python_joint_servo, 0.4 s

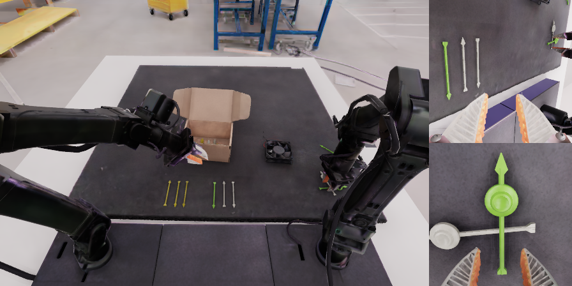R joints -15 93 41 -38 0 64, 220 -363 26, 0 0 -100, -99 -10 0, 32. L joints -34 72 38 -17 30 -49, 212 37 155, 15 -73 -67, -1 -67 74, 21. Camera -220 2 629, 72 0 -69, 0 -100 0
right.servo_j([-0.266, 1.631, 0.710, -0.664, 0.005, 1.113])
right.gripper.move(0.032)
left.servo_j([-0.587, 1.248, 0.664, -0.292, 0.532, -0.862])
left.gripper.move(0.021)

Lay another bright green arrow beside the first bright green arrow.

right.servo_j([-0.265, 1.659, 0.693, -0.624, 0.006, 1.112])
left.servo_j([-0.587, 1.248, 0.664, -0.293, 0.532, -0.862])
left.gripper.move(0.022)
